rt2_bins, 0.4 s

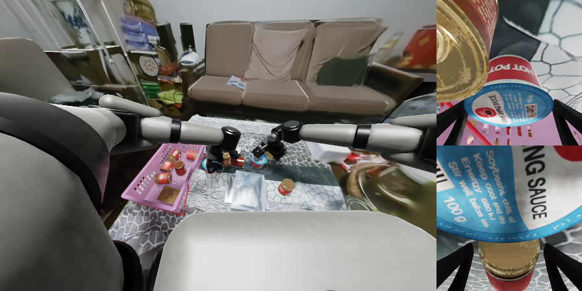R 495 -223 25, 9 -23 -97, 92 40 -1, 73. L 423 102 46, -4 31 -95, -100 -9 1, 89. Base. Camera 67 55 516, 71 1 -70, 0 -100 -2

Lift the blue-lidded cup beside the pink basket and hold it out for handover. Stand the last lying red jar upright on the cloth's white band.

0 128 128 128 128 127 129 45 130 128 129 128 126 128 0 128 128 128
